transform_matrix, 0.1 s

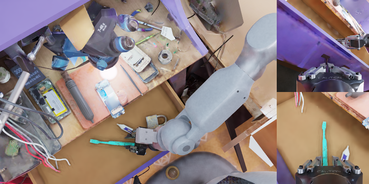R 337 101 -84, 32 42 -85, 77 -63 -2, 28. L 212 139 -78, 78 -42 -46, -1 -74 67, 6. Camera 226 121 1025, 21 -14 -97, -55 -83 0
right matrix: 0.542 0.775 0.325 0.337 0.649 -0.632 0.423 0.101 0.533 -0.019 -0.846 -0.084; gripper: 0.028
left matrix: 0.620 -0.007 0.785 0.212 0.523 -0.743 -0.419 0.139 0.586 0.670 -0.457 -0.078; gripper: 0.006

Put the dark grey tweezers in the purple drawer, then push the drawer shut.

right matrix: 0.621 0.681 0.389 0.350 0.565 -0.732 0.381 0.081 0.544 -0.017 -0.839 -0.050; gripper: 0.029
left matrix: 0.620 -0.004 0.785 0.213 0.523 -0.743 -0.418 0.139 0.585 0.669 -0.458 -0.078; gripper: 0.000
